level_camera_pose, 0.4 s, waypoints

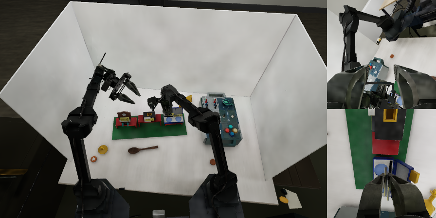R 23 948 632, -3 100 -3, -10 3 99, 5. L -129 683 538, 79 34 -51, -58 70 -42, 42. Camera 1059, 0 82 57, 100 -1 0
R506737408497600497490503599005 L468671385579534449442570458042

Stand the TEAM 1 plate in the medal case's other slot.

R504741410499600501491499600000
